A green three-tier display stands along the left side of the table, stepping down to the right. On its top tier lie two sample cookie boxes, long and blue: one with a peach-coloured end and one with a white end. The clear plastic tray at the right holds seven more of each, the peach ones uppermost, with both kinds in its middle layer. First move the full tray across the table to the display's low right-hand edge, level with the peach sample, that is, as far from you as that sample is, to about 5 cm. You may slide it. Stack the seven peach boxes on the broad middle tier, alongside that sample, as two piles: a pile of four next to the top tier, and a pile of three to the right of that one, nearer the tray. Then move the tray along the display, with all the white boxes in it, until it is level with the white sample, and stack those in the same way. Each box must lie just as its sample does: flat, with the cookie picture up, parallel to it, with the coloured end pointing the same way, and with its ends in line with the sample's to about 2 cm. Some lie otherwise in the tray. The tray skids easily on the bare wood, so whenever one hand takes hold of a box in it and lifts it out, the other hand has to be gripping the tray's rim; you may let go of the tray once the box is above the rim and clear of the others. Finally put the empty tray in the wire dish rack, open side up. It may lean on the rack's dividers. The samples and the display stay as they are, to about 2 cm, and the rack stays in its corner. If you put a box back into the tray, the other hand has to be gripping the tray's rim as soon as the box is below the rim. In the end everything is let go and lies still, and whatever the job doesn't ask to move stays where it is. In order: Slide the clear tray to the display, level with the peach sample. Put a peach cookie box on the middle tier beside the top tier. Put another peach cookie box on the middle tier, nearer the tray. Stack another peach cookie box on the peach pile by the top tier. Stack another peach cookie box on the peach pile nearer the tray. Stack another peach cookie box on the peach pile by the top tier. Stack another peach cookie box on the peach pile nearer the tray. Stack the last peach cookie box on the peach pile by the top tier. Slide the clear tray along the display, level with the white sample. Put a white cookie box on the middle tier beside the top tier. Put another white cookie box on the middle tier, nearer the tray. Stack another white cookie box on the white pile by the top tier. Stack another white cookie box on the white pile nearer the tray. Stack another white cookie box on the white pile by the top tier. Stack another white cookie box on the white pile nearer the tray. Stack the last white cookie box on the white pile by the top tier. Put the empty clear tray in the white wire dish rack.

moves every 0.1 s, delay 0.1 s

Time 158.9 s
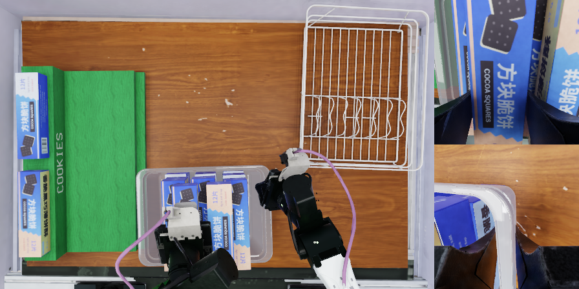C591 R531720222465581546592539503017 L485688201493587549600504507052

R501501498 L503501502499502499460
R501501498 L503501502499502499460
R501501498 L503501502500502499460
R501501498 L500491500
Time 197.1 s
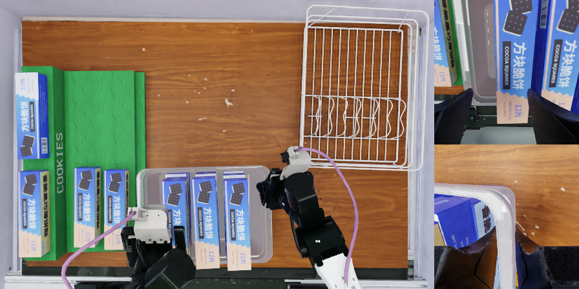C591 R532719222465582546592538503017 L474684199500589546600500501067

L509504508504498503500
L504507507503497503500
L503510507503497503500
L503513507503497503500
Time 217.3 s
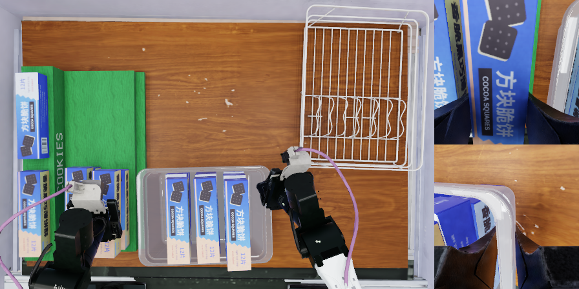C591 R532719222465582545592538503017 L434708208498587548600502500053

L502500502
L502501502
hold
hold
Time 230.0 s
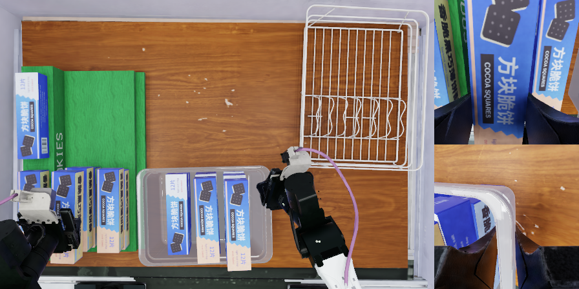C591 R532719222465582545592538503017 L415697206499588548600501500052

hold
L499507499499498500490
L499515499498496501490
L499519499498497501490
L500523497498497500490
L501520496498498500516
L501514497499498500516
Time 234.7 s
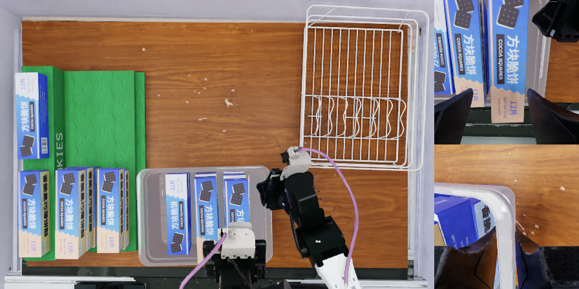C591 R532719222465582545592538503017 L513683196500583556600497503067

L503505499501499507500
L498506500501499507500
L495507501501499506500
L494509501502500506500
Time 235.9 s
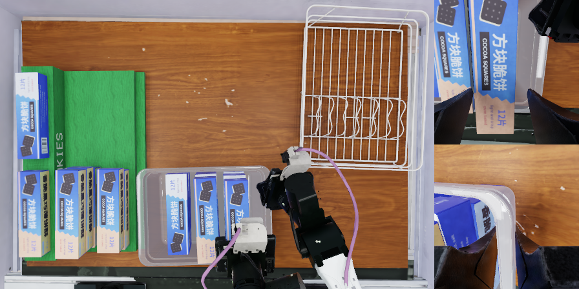C591 R532719222465582545592538503017 L516690196496584555600501504067

L493494500502500503500
L494495499
L495495498
L497495499
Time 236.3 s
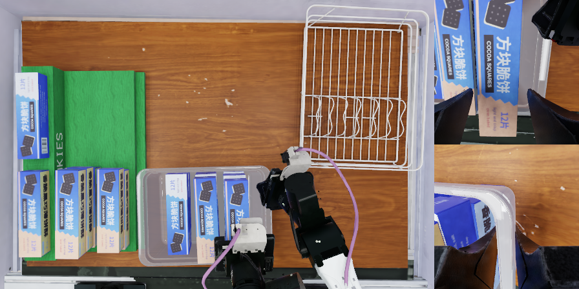C591 R532719222465582545592538503017 L515690197494582556600504505067

L499495499
L500496500
hold
hold
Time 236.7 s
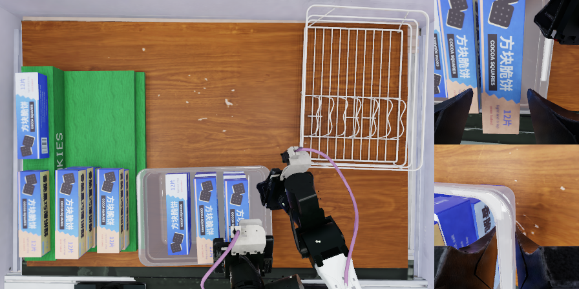C591 R532719222465582545592538503017 L514689196494582556600504505067

hold
L503508503
L504516506
L503525507
L501531507
L500526507
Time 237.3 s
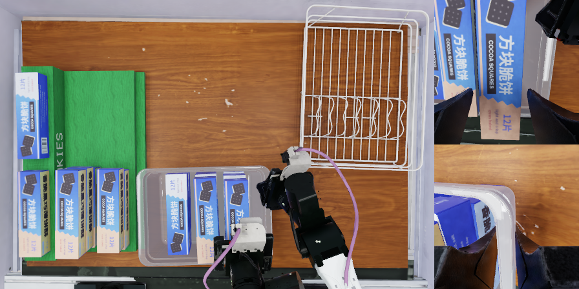C591 R532719222465582545592538503017 L514694196492583556600507504067

L501519507501501497500
L503509507501500496460
L502505507501500496460
L502503507501500497460
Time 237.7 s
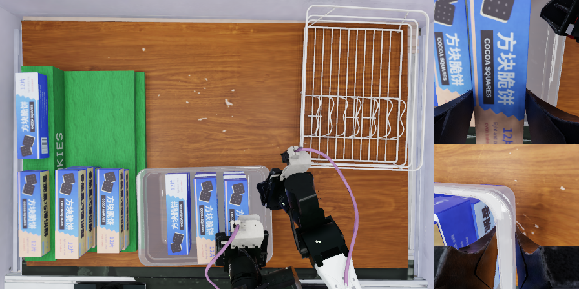C591 R532719222465582545592538503017 L514698196494582556600505503052

L500504506500500498460
L500504506500499498460
L500504506500499498460
L497493504
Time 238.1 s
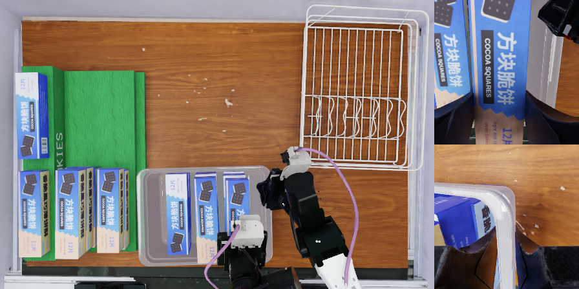C591 R532719222465582545592538503017 L514698197495582557600504503052

L495482502
L487474504
L481466504
L467474503
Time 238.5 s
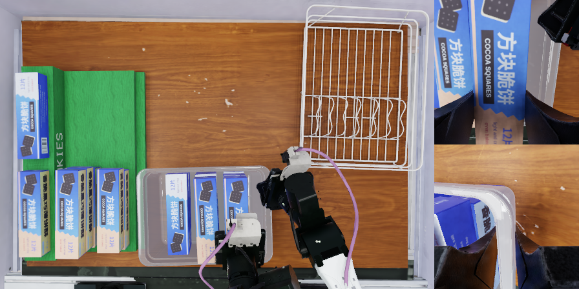C591 R532719222465582545592538503017 L513694199496582557600502504052

L456481500499502501490
L450490497498502502490
L452496497498503501490
L458500500499503500490
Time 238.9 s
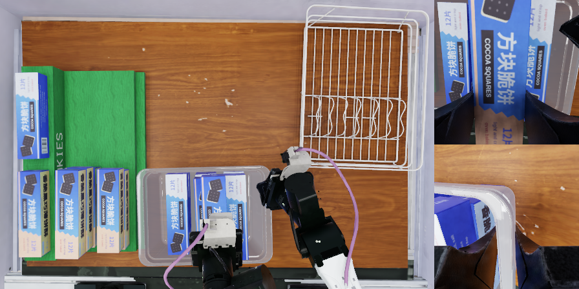C591 R532719222465582545592538503017 L497688199494582557600504505052

L461504501499503500490
L462504501499503499490
L463503502499504499490
L463502502499504498490
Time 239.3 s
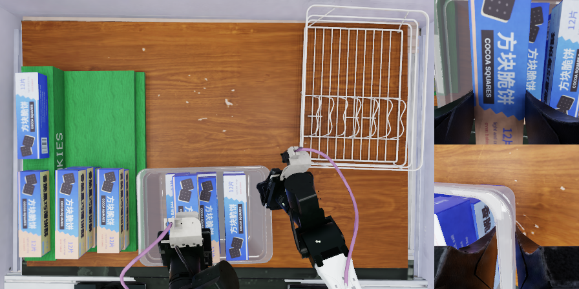C591 R532719222465582545592538503017 L482689200493582557600504506052

L463503502499504499490
L464504502499504499490
L465505502499505499490
L465505502499505499490
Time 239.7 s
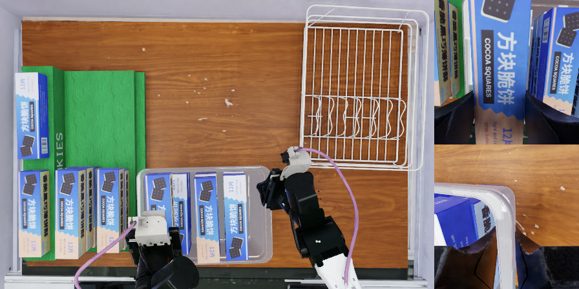C591 R532719222465582545592538503017 L467690200493582557600504506052

L465505503499505499490
L465505503499506499490
L466506504499506499490
L466506504499507499490
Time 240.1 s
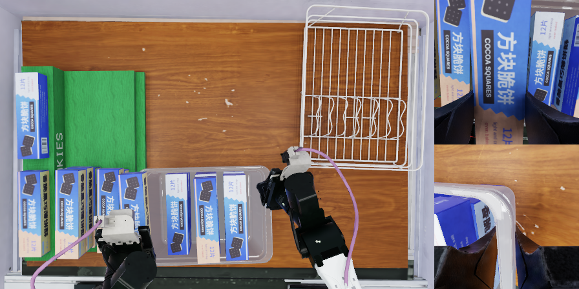C591 R532719222465582545592538503017 L452690201493582557600504507052

L470506505499507499490
L482505506499508499490
L488505507499508498490
L492506507499508498490
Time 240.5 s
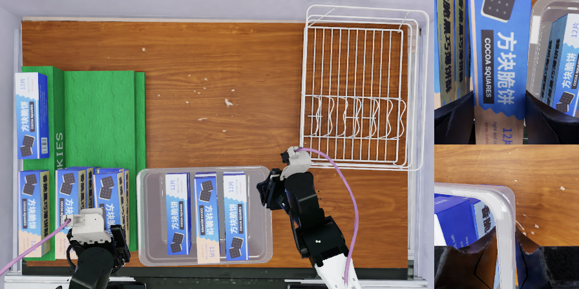C591 R532719222465582545592538503017 L441691201493582556600504506052

L491506507499507497490
L492505507500506498490
L498503507501506497490
L502504507501506497490
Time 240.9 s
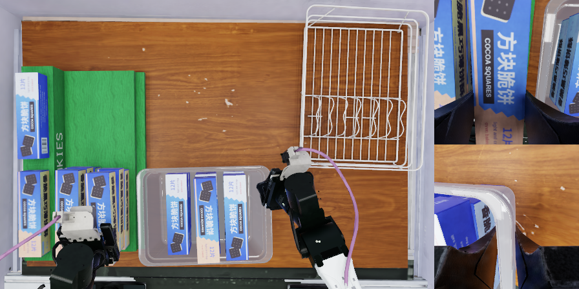C591 R532719222465582545592538503017 L435693201494583555600504504052

L503506507501505497490
L503508507501504497490
L503508507501503497490
L503508507501503497490
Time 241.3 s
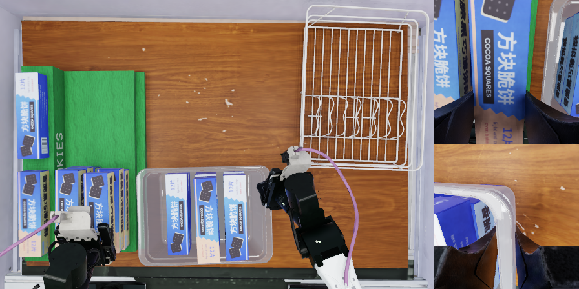C591 R532719222465582545592538503017 L434695200495583555600504503052

L504505508501503497490
L506503508501503497490
L507501508501503497490
L508500508501503497490
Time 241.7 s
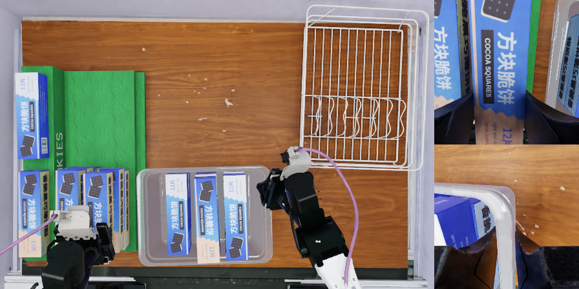C591 R532719222465582545592538503017 L433696200495583555600504503052

L508501508501503497490
L507501507501503497490
L507501507501502497490
L505502505
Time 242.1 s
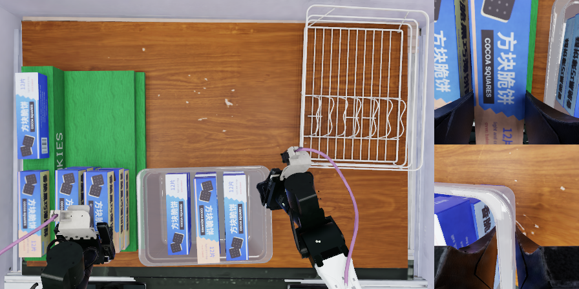C591 R532719222465582545592538503017 L434696202497582557600503501052

L503502503
L501503502
L500502500
hold
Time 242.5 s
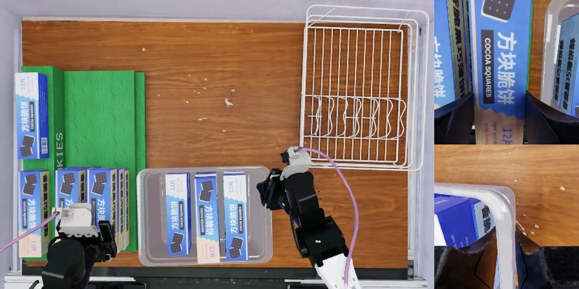C591 R532719222465582545592538503017 L435696203499582557600502500052

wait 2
L499505496499499502490
L499510493498499504490
L500512493498499503490
L499510496500499503490
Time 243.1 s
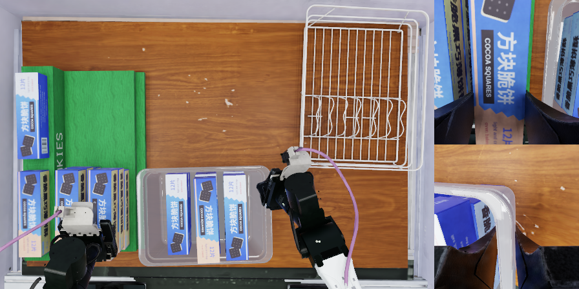C591 R532719222465582545592538503017 L434699201497584554600503500052

L500503499501499501517
L500499500502499501517
L501498499501499501516
L501498498
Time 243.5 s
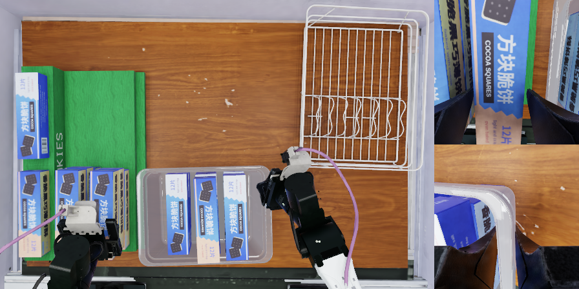C591 R532719222465582545592538503017 L434700202497584555600504500067

L500499497
L501499497
L500499497
L500489495
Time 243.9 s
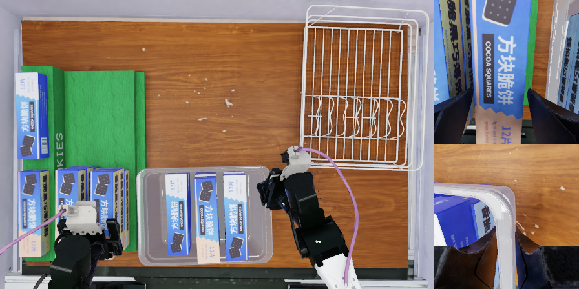C591 R532719222465582545592538503017 L434700202496583555600504501067

L498479492
L499466493
L501455495
L514464498
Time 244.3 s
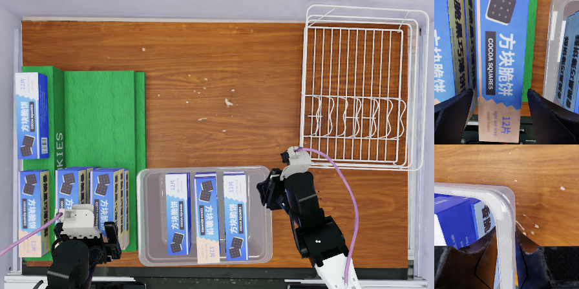C591 R532719222465582545592538503017 L435692201496582557600504501067

L526480499495500501500
L537498499491499502500
L538504499491497502500
L537503500493495502500
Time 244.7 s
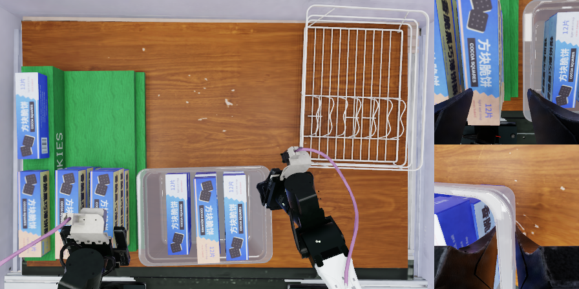C591 R532719222465582545592538503017 L446687202498584554600505497067

L536501501496494501500
L536501502497493500500
L536503502497494500500
L536506502497494500500
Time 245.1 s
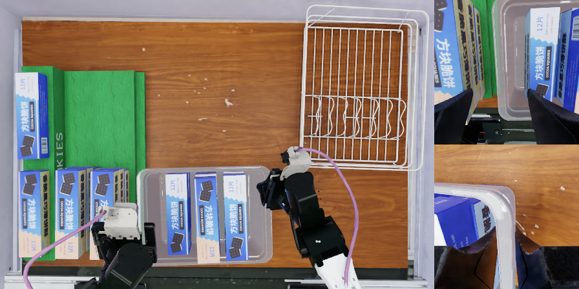C591 R532719222465582545592538503017 L459688202497585552600504498067

L536508502498494500500
L537509502498494500500
L537510502499495500500
L538508502499495500500
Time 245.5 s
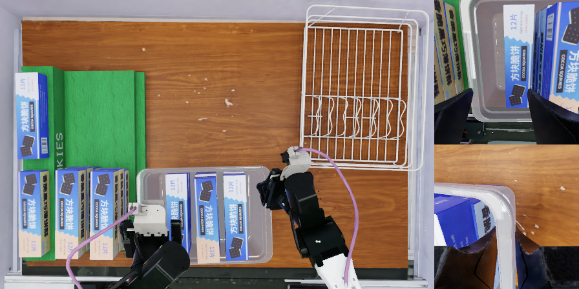C591 R532719222465582545592538503017 L472692202497587550600504500067

L538508502500495500500
L540505503500495500500
L536504503500495500500
L525502502500496501500
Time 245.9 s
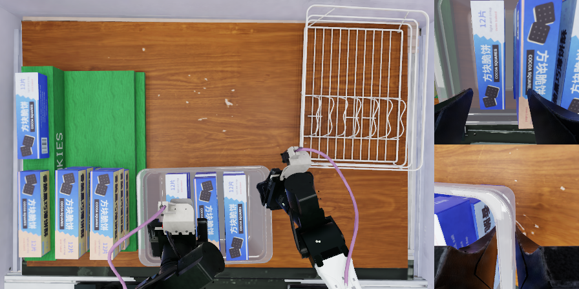C591 R532719222465582545592538503017 L486694202498587550600502501067

L518503502499496502500
L513502502499497503500
L514502503499497503500
L512504502499498504500
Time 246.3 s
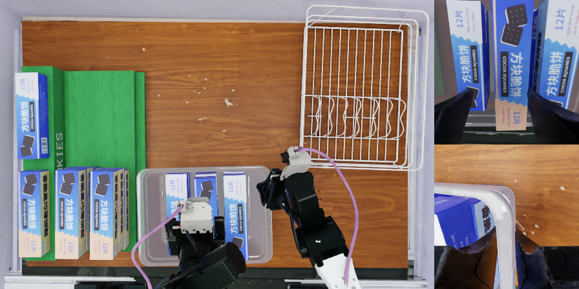C591 R532719222465582545592538503017 L493695203499587550600500504067

L506504500499498504500
L500506500499499504500
L496507500499499504500
L495509500499499504500
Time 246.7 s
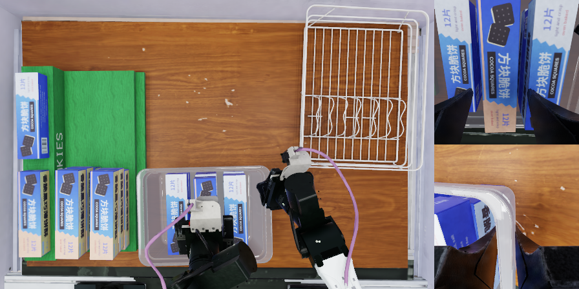C591 R532719222465582545592538503017 L496696203498587550600500504067

L495512500499499504500
L495515500499499504500
L495513500499500504500
L496509501500500503500
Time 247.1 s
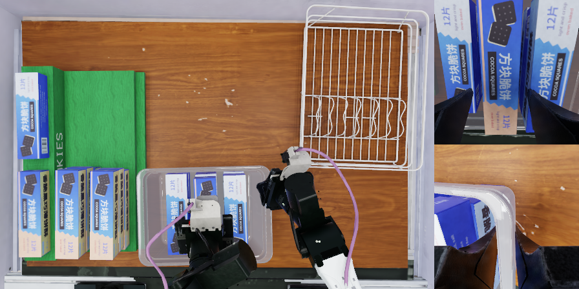C591 R532719222465582545592538503017 L496698202497587549600501505067

L496505501
L496505501
L495504501500500503500
L495503500500500503500
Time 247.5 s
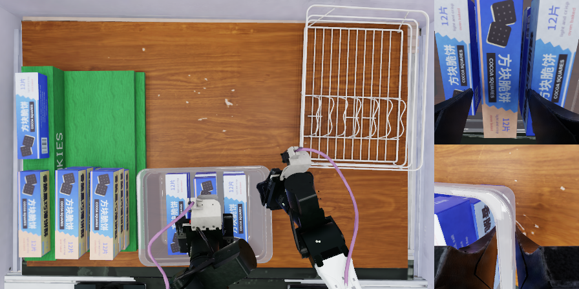C591 R532719222465582545592538503017 L496699203497587549600501505067

L495502500500500503500
L496502500
L496502500
L497502499
